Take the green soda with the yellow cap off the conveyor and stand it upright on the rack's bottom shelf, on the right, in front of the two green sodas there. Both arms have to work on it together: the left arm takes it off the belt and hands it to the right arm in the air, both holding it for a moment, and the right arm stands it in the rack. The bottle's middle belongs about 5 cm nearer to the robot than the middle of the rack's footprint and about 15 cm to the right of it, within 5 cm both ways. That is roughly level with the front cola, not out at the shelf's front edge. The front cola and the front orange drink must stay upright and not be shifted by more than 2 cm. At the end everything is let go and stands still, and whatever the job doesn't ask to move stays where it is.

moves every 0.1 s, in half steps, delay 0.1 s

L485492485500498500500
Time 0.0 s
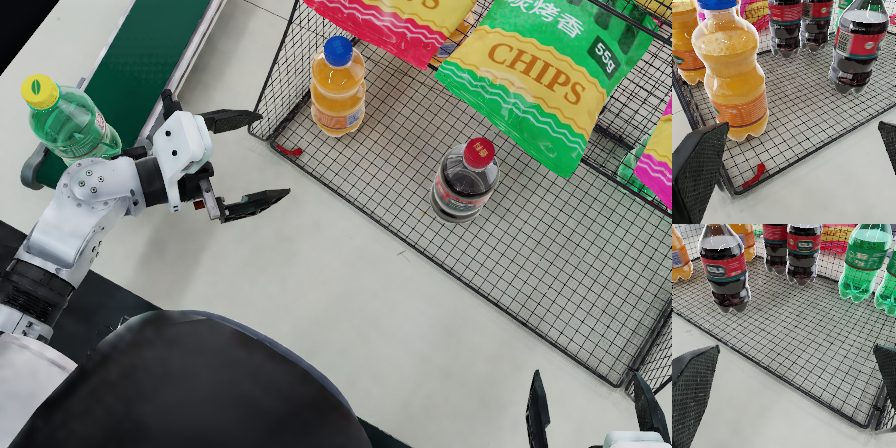C573 R558654264501525597600500499084e526637187 L486658319591523535535501407084e426640256

L470484471501494497500
L442468450502488495500
L424454441505482493500
L404444430509474491500
L391438428511470487500
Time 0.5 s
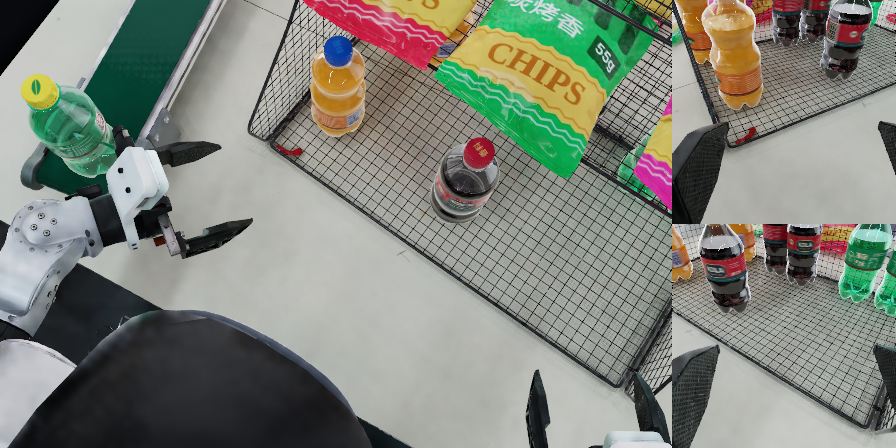C573 R558654264501525597600500499084e526637187 L472655308587523544546499411084e423635243

L377438435515464485500
L368440447517458486500
L358444478518448488500
L345450506516438487500
L360460532514440488500
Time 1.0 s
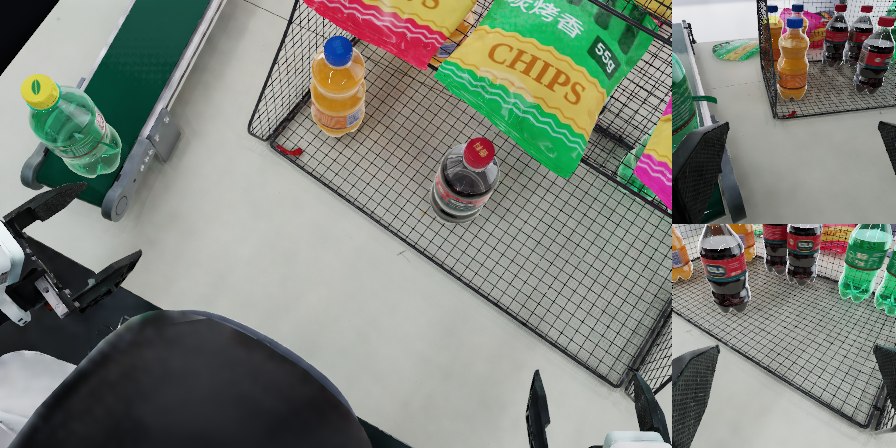C573 R558654264501525597600500499084e526637187 L444643299568509573573500431084e424627224

L376470544512442489500
L409480542510456492500
L432488533505466497500
L459496516502480499500
L476498506499490503500
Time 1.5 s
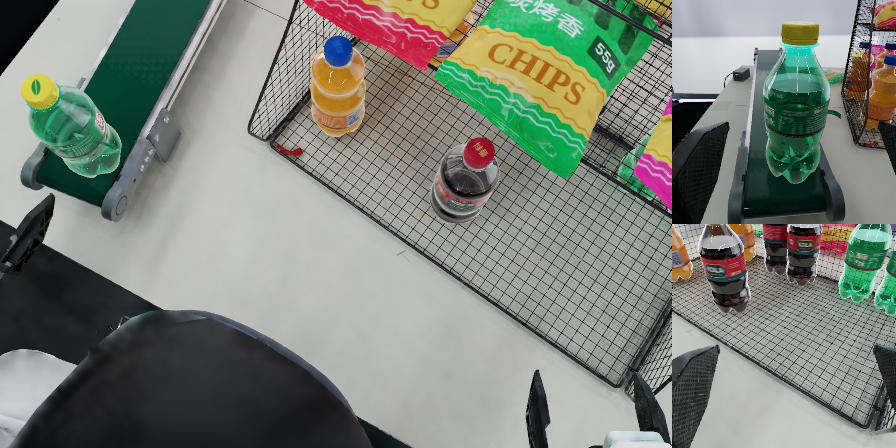C573 R558654264501525597600500499084e526637187 L426639307544499590590499456084e425629224

L487498501
L490498499
L490500499
L492498498
L492498498
L492498498
L492498498
L492500498
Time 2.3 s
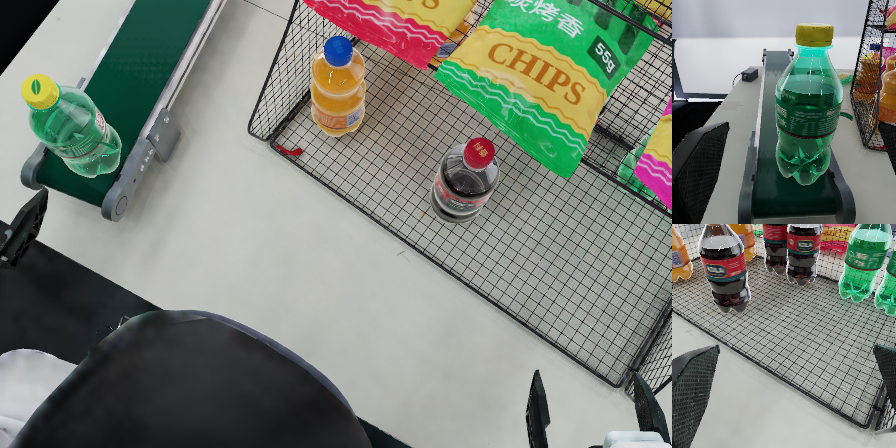C573 R558654264501525597600500499084e526637187 L425639307543499590590499457084e425629225

L495498498
hold
hold
hold
hold
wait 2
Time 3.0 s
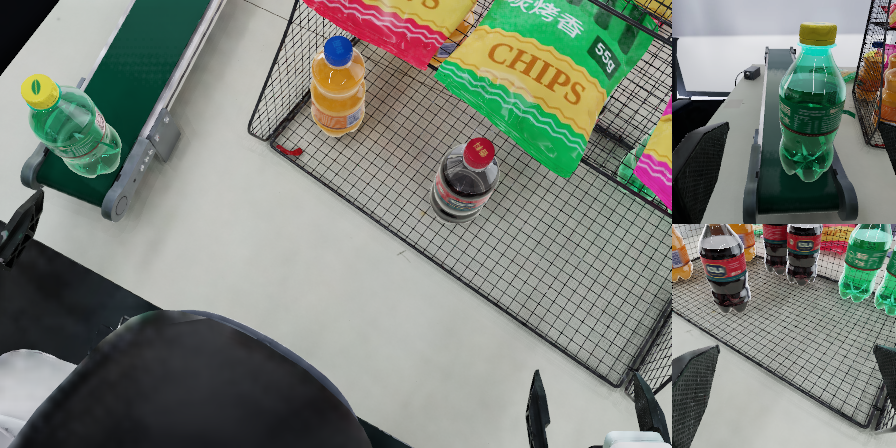C573 R558654264501525597600500499084e526637187 L425639307543500590590500457084e425629225

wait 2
L514508508
L528518517
L545526537
L550532550
L548526562
L544520572
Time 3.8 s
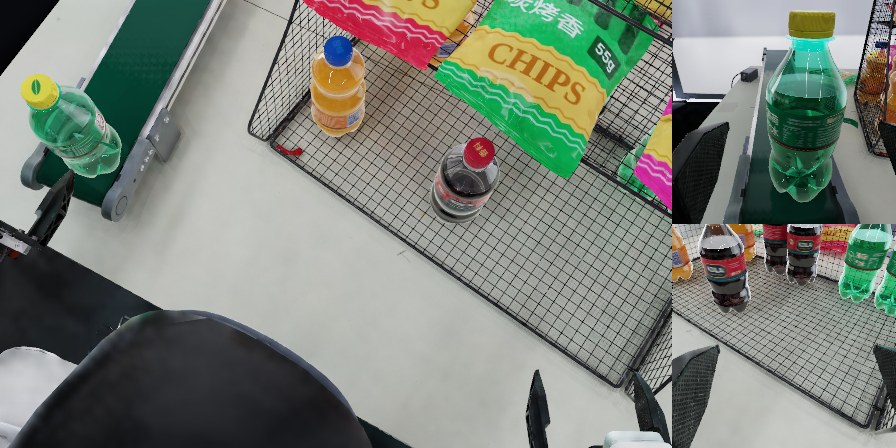C573 R558654264501525597600500499084e526637187 L432642315543499591591500457084e425633230

L535516563
L529516552
L520512537
L517508527
L510508515
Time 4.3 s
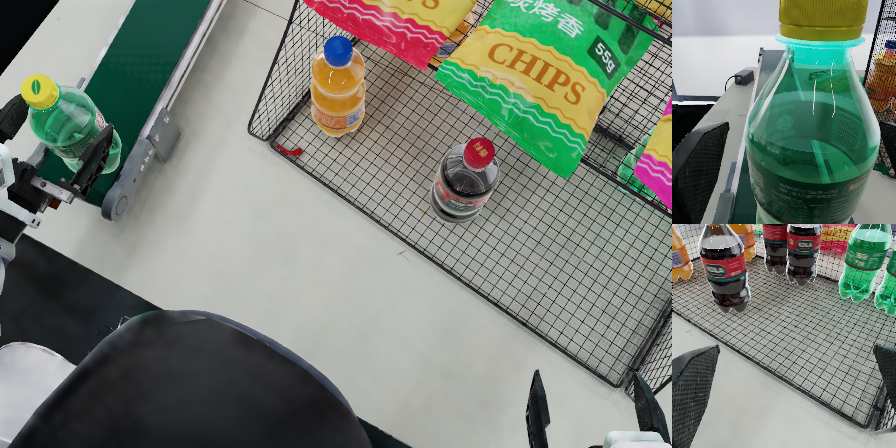C573 R558654264501525597600500499084e526637187 L437644326542500591591499458084e425637238

L509506509
L507504505
L508502502
L508502502
L508502502
L508502502
L508502502
L508502502
L505500502
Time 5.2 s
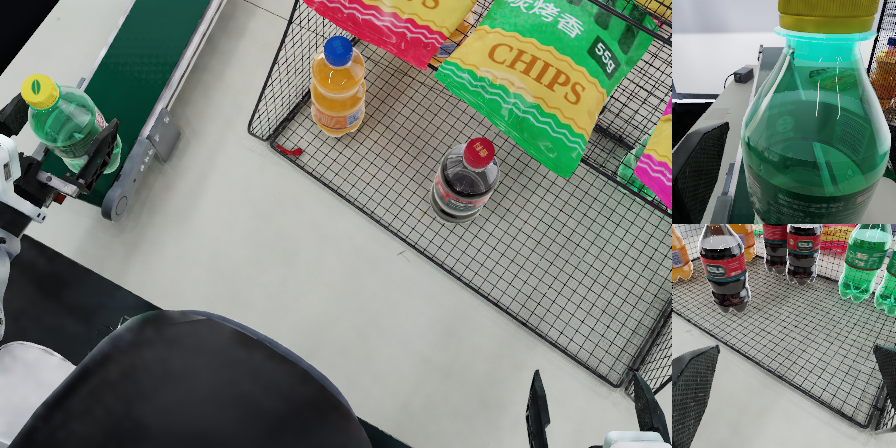C573 R558654264501525597600500499084e526637187 L438644327543501590590499457084e425637239

hold
hold
hold
L501500502500500500460
L501500502500500500460
L503500501500500500460
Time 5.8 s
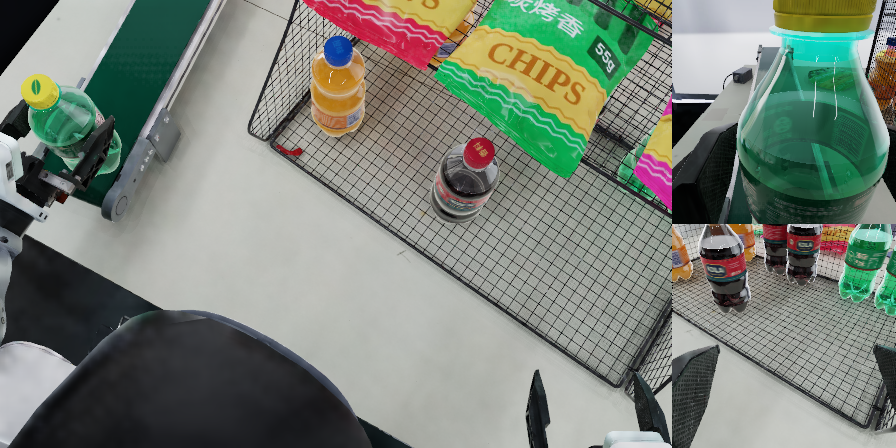C573 R558654264501525597600500499084e526637187 L438644327542500591591499458061e425638239

L502500499500502500460
L502500499500502500460
L502500499500500500460
L503480498500502500490
L508458498
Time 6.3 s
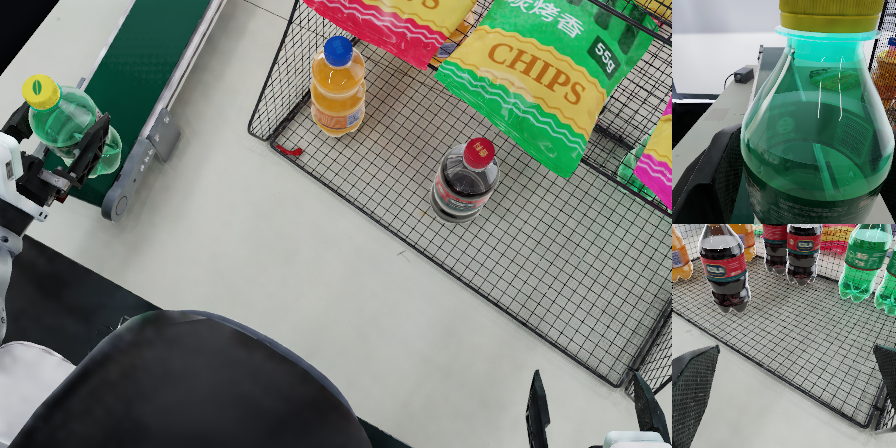C573 R558654264501525597600500499084e526637187 L438644327543503590590499457061e424636239

L541444484502516499490
L574432473507528496490
L614452455509544495490
L636474445507552496490
R487500505500496500500 L649492438505556497490
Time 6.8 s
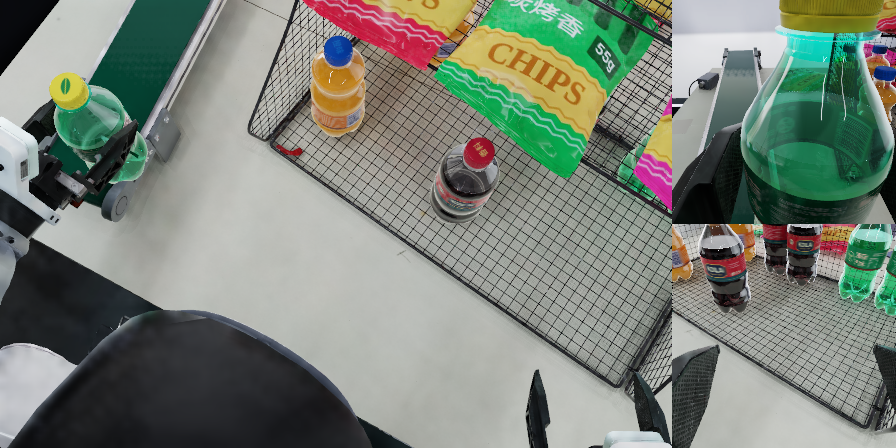C573 R558654264501525597600500499084e526637187 L454638321560503580580498440061e422634238

R474500507503492501500 L651498434503556498490
R449500515504484500500 L653502433505556497490
R433498519507480501500 L655502432505558497490
R415498524507474501500 L652506432505558497490
R408498528507470501500 L650508428503558496490
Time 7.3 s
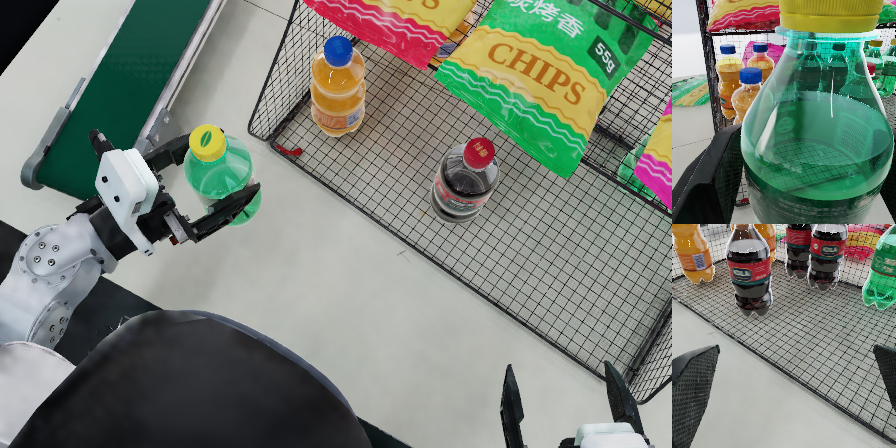C573 R548654267492522597600501508084e524637187 L486640308587502549549499413061e426639244

R402500529507468501500 L649510426501558497490
R399500529508468502500 L647514427499558498490
R407496526508470502500 L631514432499552498490
R417496523508474502500 L616510438498546497490
R436496517507480501500 L588504449498534497490
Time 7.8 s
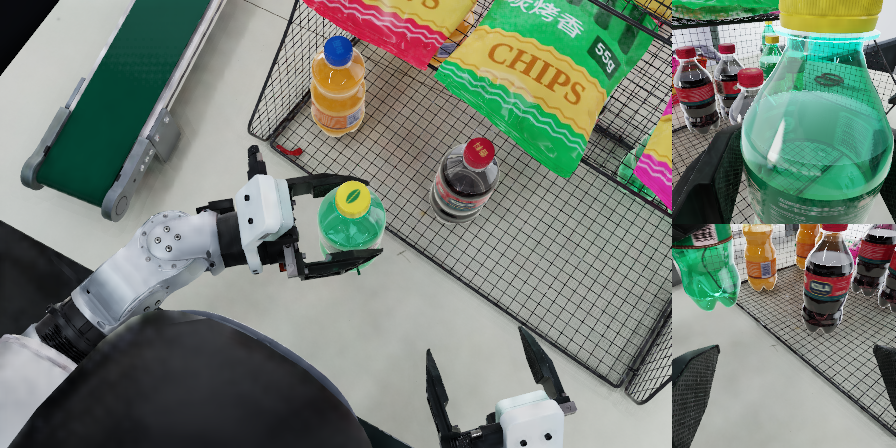C573 R530655272472518594596502528084e522639189 L515644295599503513513499401061e434645257

R450496514505484502500 L567498460500526496490
R470496508503490501500 L538492474499516494490
R482496505503494501500 L524486485500510491490
R490496503 L514480488501504490490
R490496503 L513476490503504489490
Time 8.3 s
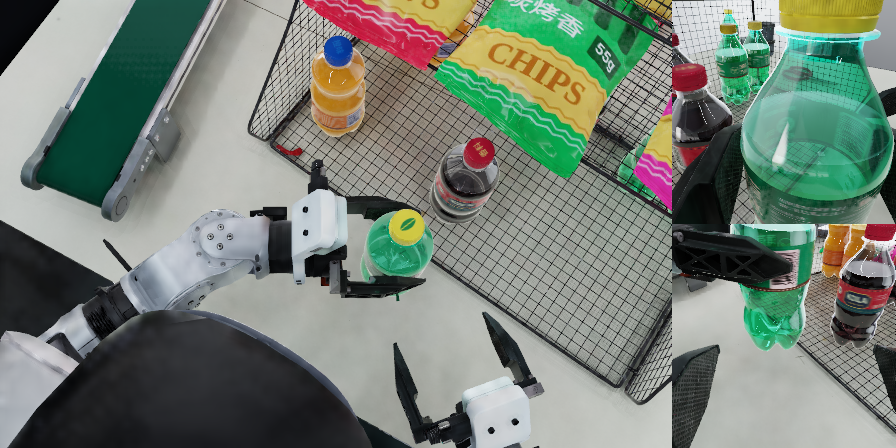C573 R525655274466516593594501534084e522640190 L522647292600506503503497400061e439646261

R492496502 L513472490503504489490
R492496502 L511472491503504489490
R492496502 L511472491503504489490
R492498502 L511472491503504489490
R492498502 L511472491503504489490
R492496502 L511472491503504489490
R492498502 L511472491503504489490
R492498502 L510476492502504492490
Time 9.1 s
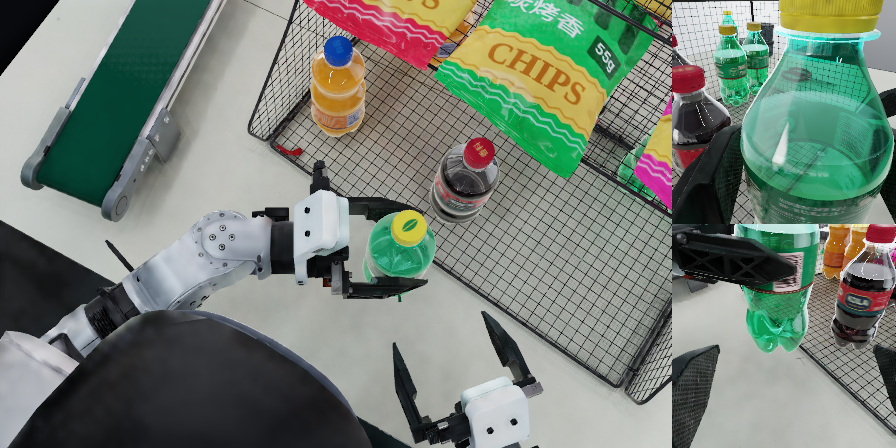C573 R525655274466516593594501534084e522640190 L523646291600504502502498400061e440647261

R492498502 L506484494501502493490
R494498501 L503490496
R494498501 L503494498
R495498503 L502498499
R495498503 L502498499
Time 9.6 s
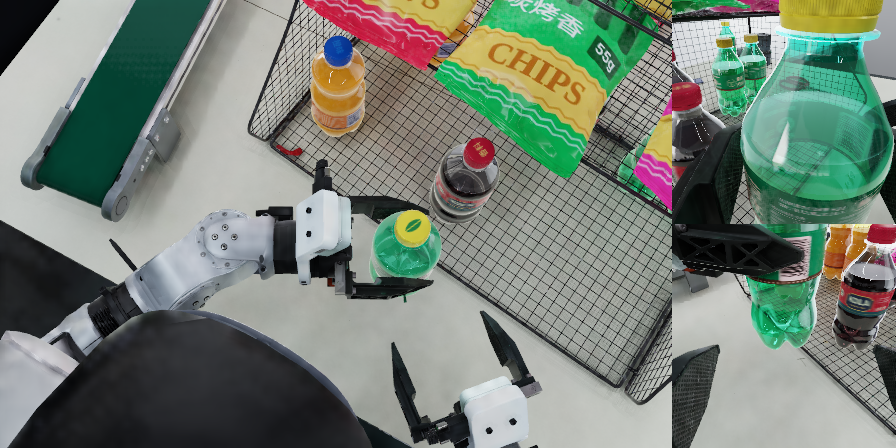C573 R524654274466515593594501535084e522641190 L524644291600501501501499400061e440647261

R497498502
R496498500
R497498502
R497498502
R497498502
R497498502
R497498502
R497498502
R485506522
R475512541
R465520565
R459524575
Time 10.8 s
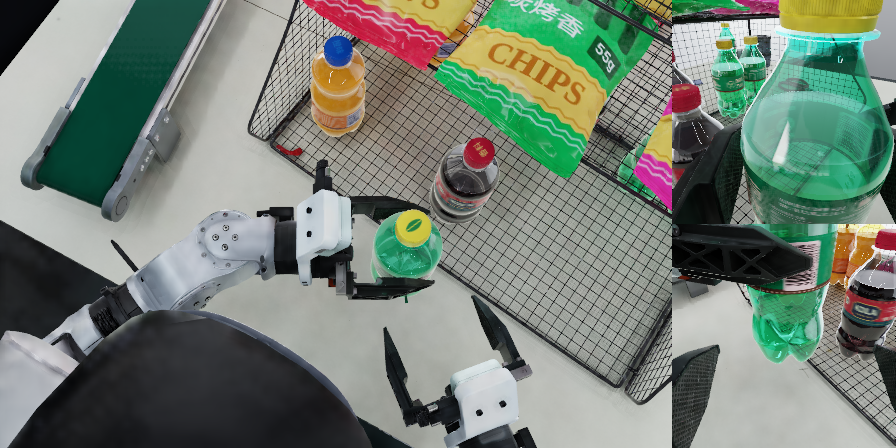C573 R521656282466514593594500535084e522644196 L524644291600501501501498400061e440647261

R462520571
R465518561
R475512541
R481508531
R485504515
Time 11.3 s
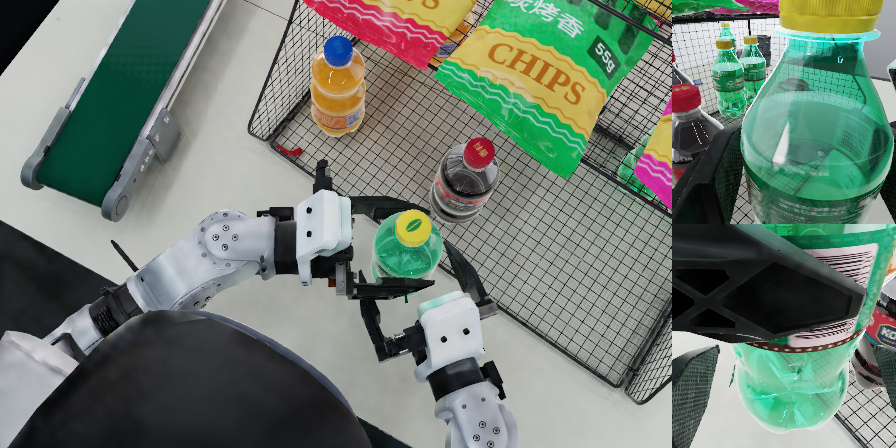C573 R516658293466516593594500535084e521648205 L524644291600501501501498400061e440647261

R490500508
R495498503
R495496503
R495496503
R495496503
R495496503
R495496503
R495496503
R495494503
R495494503
R495496503
R495496503
R495496503
R495496503
R497496502
R498496501
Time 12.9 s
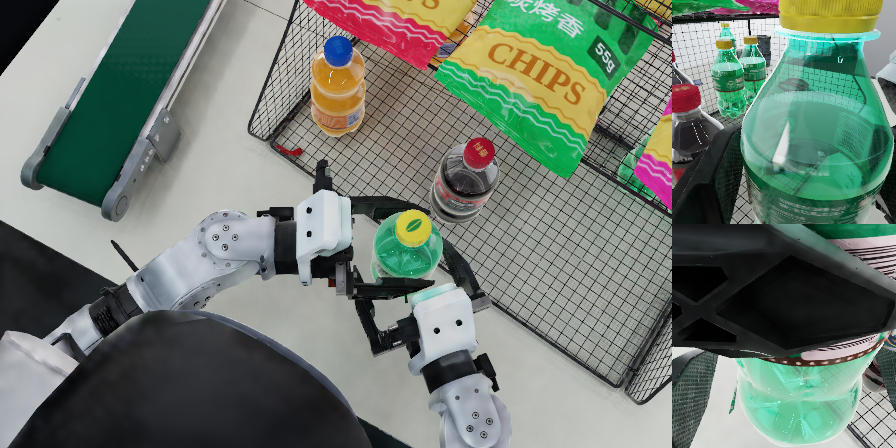C573 R515659293465516592594501535084e521648206 L524644291600501501501498400061e440647261

hold
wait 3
R498498501500500500460
R498498501500500500460
R498498501500500500460
R497498499501498502460
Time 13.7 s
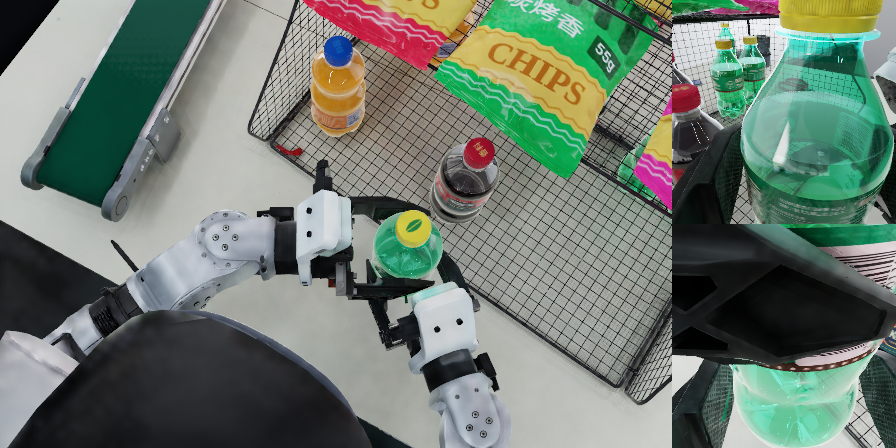C573 R516659294466516593594500534059e521648206 L524644291600501501501498400061e440647261

R497498499501498502460
R497498499501498502460
hold
R496500500
R496500500
hold
L499500498500500500515
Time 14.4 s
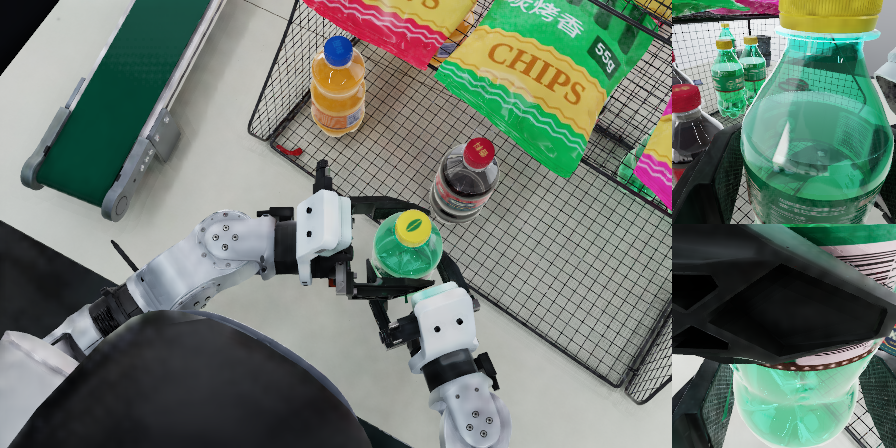C573 R516659294466516593594500534059e521648206 L524644291600501501501498400061e441647261

L499500498500500500515
L499500498500500500513
R501490502 L500510500
R501490502 L500510500
R501492502 L500510500
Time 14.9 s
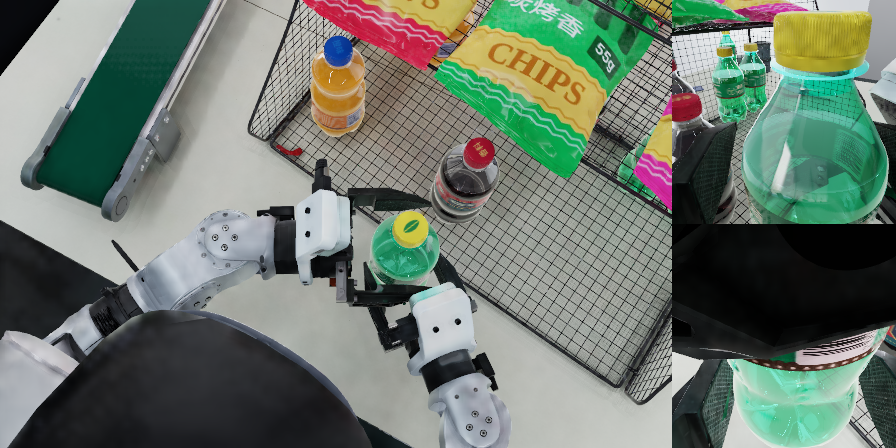C573 R515660293465517592593502536059e521648206 L524642291600499501501500400074e440647261

R501492502 L500510500
R522494502502508499490 L479510500
R540494503502516499490 L459508500
R575496504502528499490 L428504499
R603498505503538501490 L411502501
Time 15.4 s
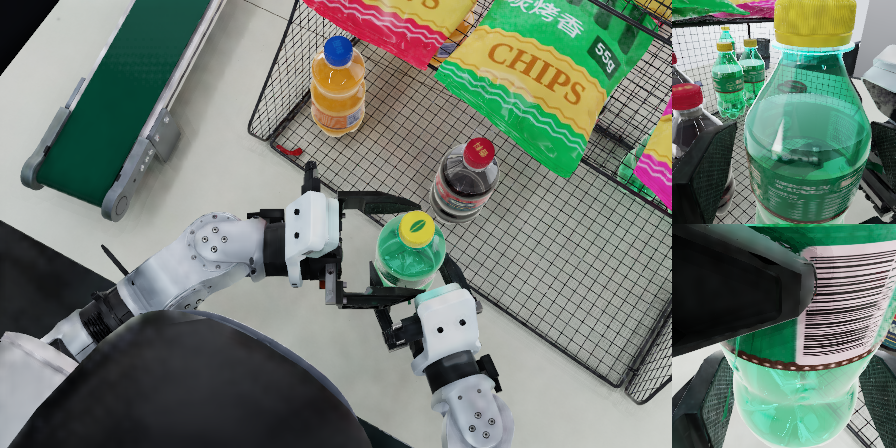C573 R520660294471518594596501530059e521648207 L518643290600500501501497400074e437646259

R627508507503550501490 L421498502
R640514509503556501490 L438496504
R645522511503562498490 L463498504
R645530511502564499490 L480502502
R645532509502566499490 L491504500
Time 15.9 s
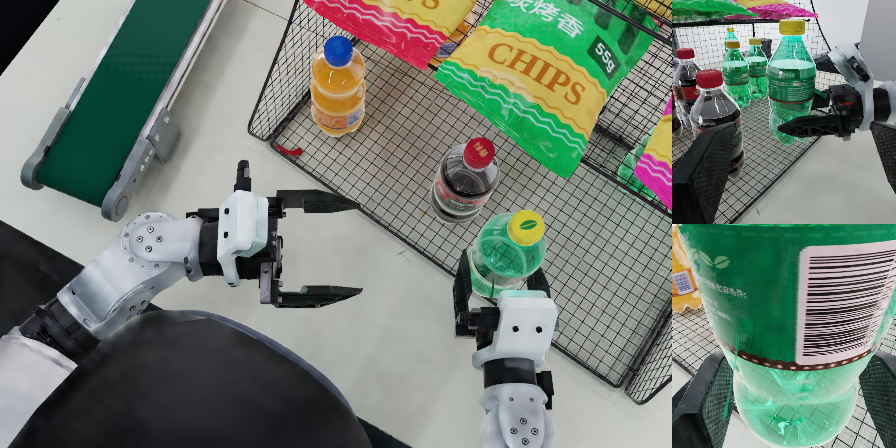C573 R547664296510517598599502490059e522649211 L507642290600498502501498400074e429643255

R645530506500566496490 L493508499
R630522503500558496490 L492508502
R616516502498552497490 L492508502
R590512501498540497490 L492510502
R573512500500534496490 L494510501
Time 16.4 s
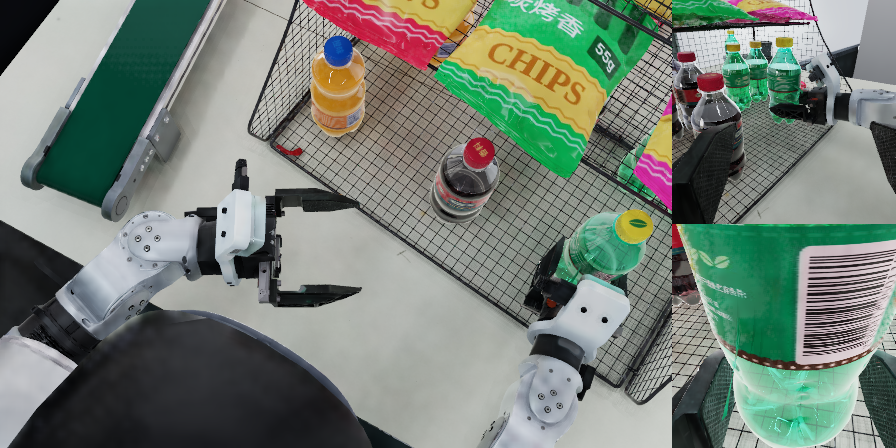C573 R572670298548518586587502451059e524649221 L507642290600498501501498400074e429642255

R545516498500520496490 L494510501
R525518500502510495490 L494510501
R510514501 L494510501
R509510504 L494510501
R509506504502500495490 L494508501
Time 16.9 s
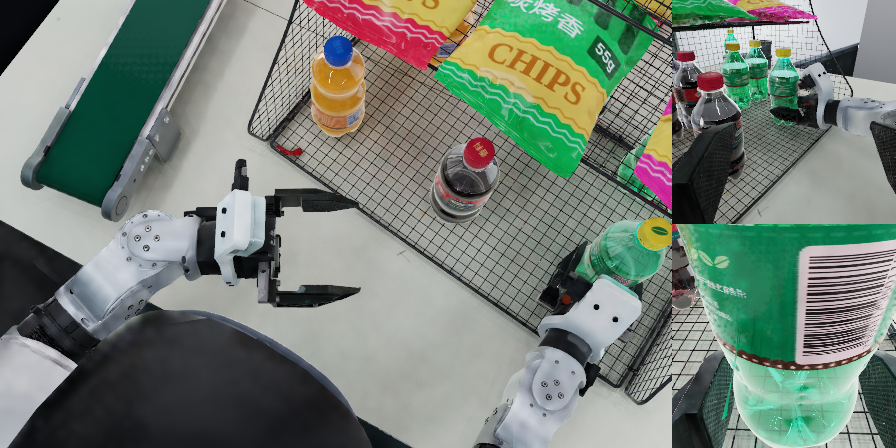C573 R576676298555518582583502444059e526648227 L507642290600498501501499400074e429642255

R510510501 L496506500
R509508500 L498504501
R508508498
R507508496
R507506496
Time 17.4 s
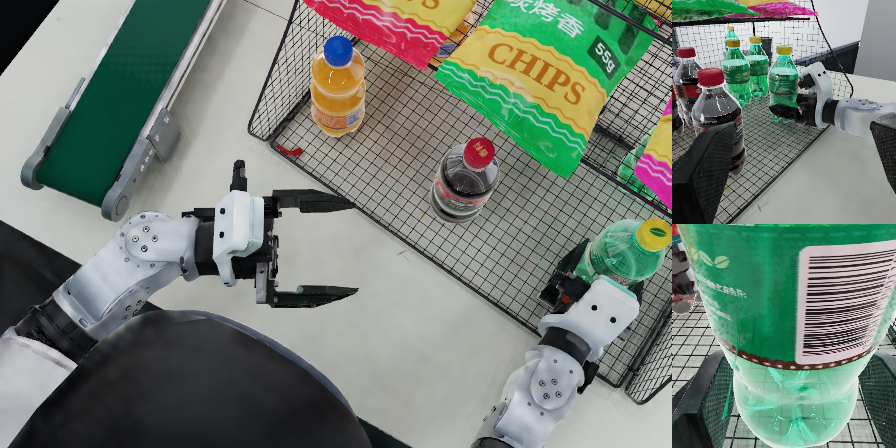C573 R577676298555515582583502444059e527648228 L507643290600499501501498400074e429642255

R507506496
R507506496
R507506496
R507506496
R505506497
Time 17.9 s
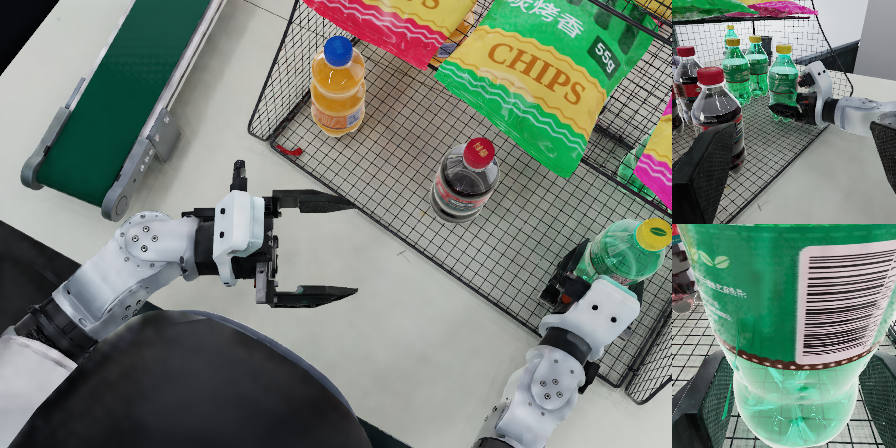C573 R577676298555515582583501444059e527648228 L507643290600500501501498400074e429642255

R505506497
R503506498
R503506498
R503506496
R503506496
R503506496
R503506496
R503506496
R503506496
R503506496
R503506496
R501506497
R501506497
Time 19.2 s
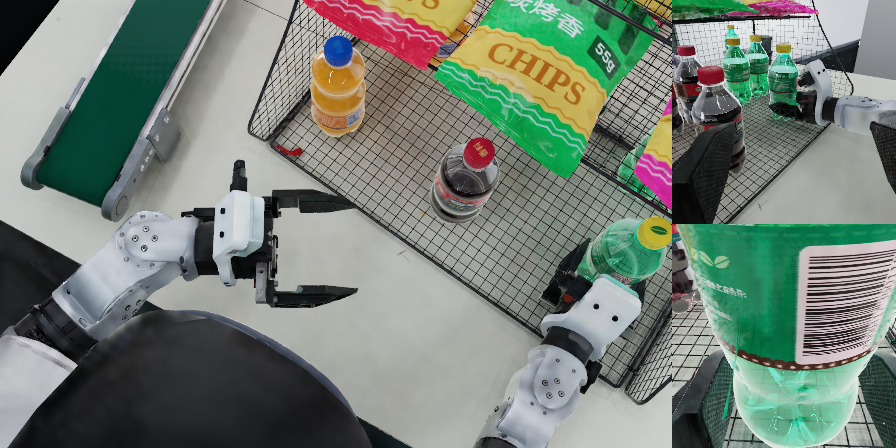C573 R577676299555515582583500445059e528648228 L506643290600500501501498400074e429642255

R501506497
R501504497
R501504497
R501504497498502501525
R501506497498502501525
R501504497500502500521
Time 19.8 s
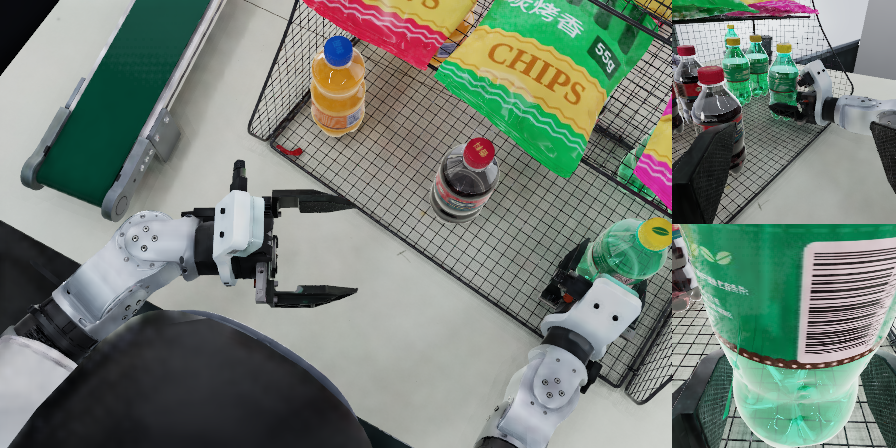C573 R578677298556518581582500443079e528648228 L506643290600500501501498400074e429642255

R497496504502498499505
R497492504
R498490505
R498488505
R487484489
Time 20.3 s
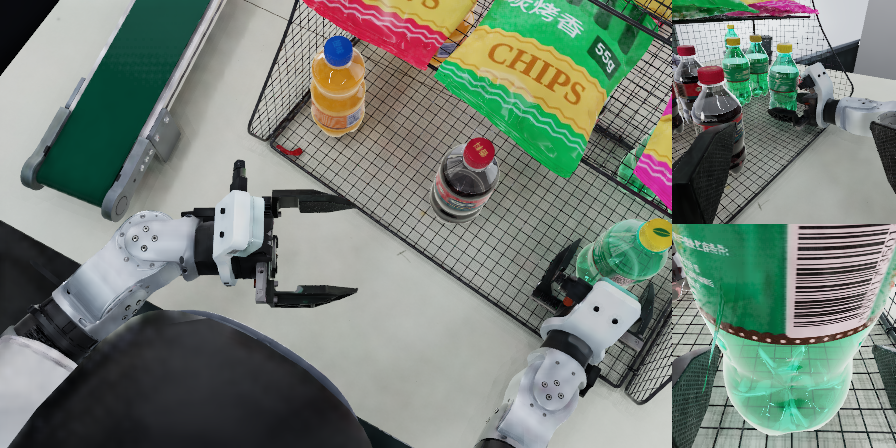C573 R578678297556519581582500443083e526648226 L506643290600500501501498400074e429642255

R476478472
R456468454505498497500
R445462446508496498500
R439450440510496497500
R440442442510494497500
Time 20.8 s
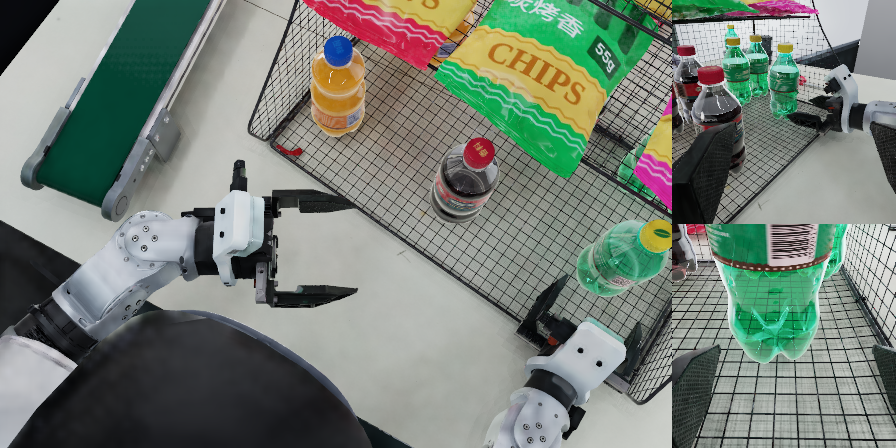C573 R571676283558520579581499441083e518650215 L506643290600500501501498400074e429642255

R458450470510494497500e464490451 Le500500500
R468456483507496496500
R480474497506496499500e496494480 Le500500500
R477476483
R483480494505498502500
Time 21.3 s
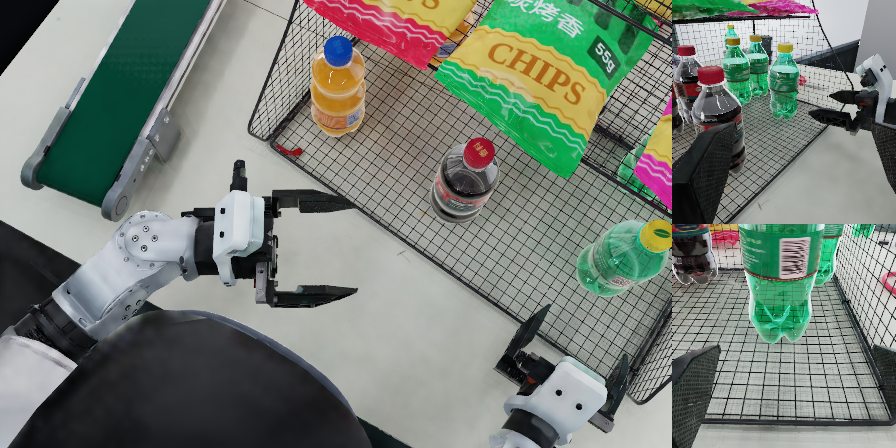C573 R565670277556518581582497443083e512648205 L506643290600500501501498400074e429642255

R486484496505500502500
R493488504505500502500
R493492504
R492494502
R492494502
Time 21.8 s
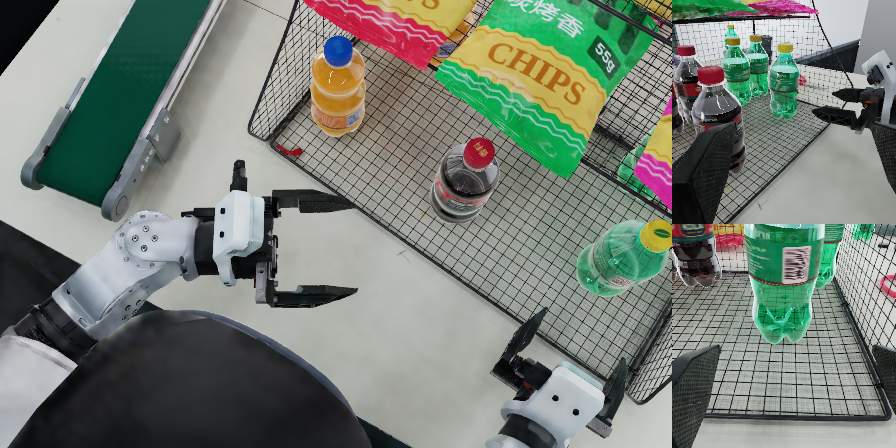C573 R564669276556517581582498443083e511647204 L506643290600500501501498400074e429642255

R494494501
R494494501
R494494501
R494494501
R494494501
R494494501
R495494503
R497494502
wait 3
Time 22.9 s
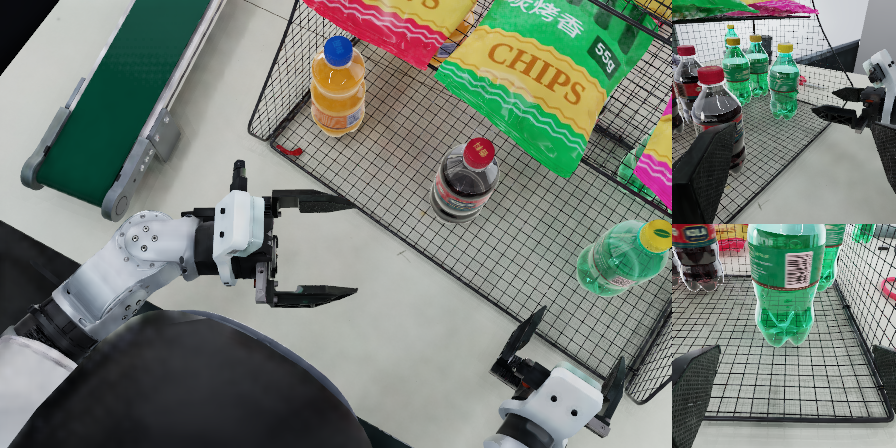C573 R563668276556516581582499443083e511647204 L506643290600500501501498400074e429642255

hold
hold
hold
hold
hold
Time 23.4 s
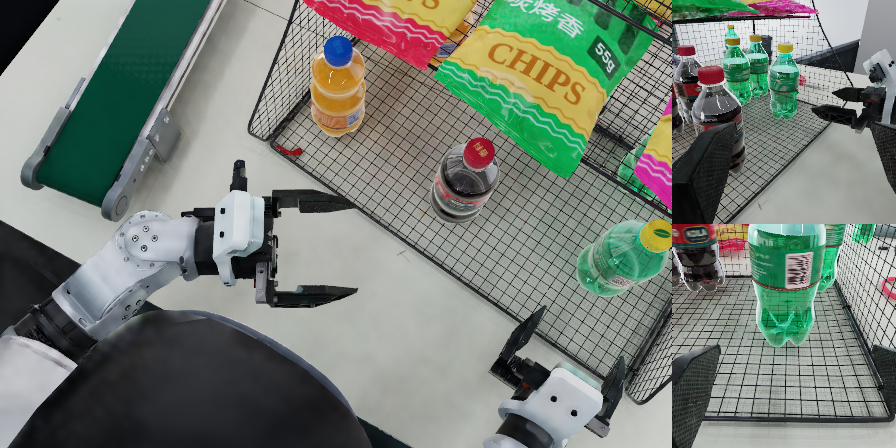C573 R563668276556516581582499443083e511647204 L506643290600500501501498400074e429642255

hold
hold
hold
hold
hold
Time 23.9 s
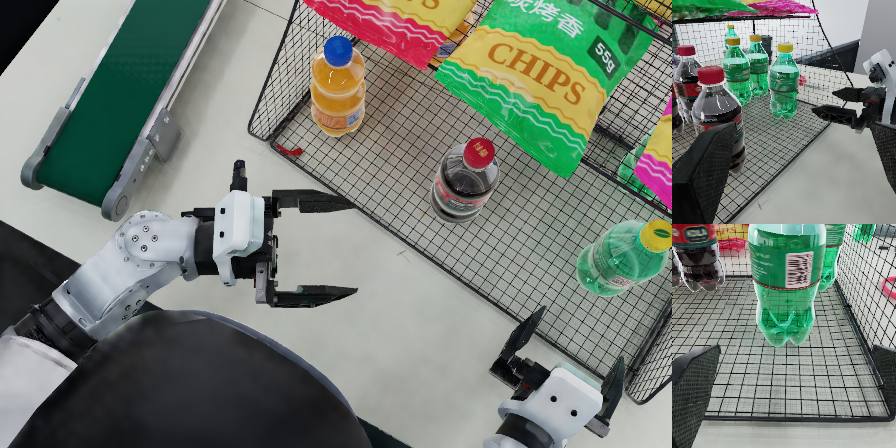C573 R563668276556516581582499443083e511647204 L506643290600500501501498400074e429642255

hold
hold
hold
hold
hold
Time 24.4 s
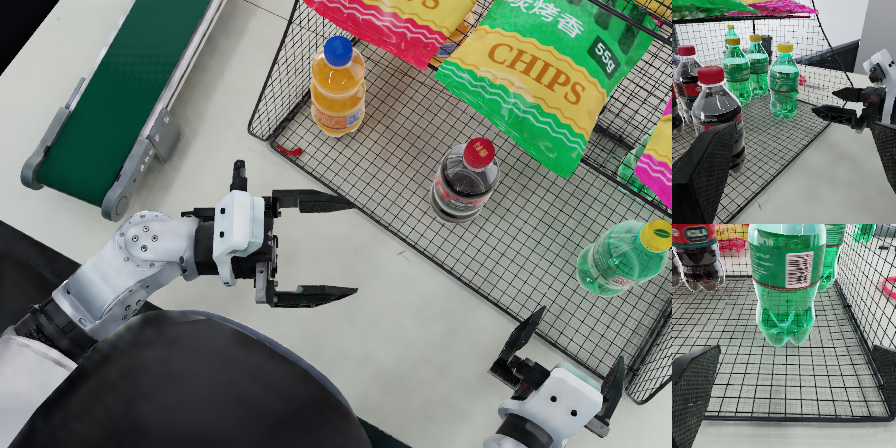C573 R563668276556516581582499443083e511647204 L506643290600500501501498400074e429642255

done
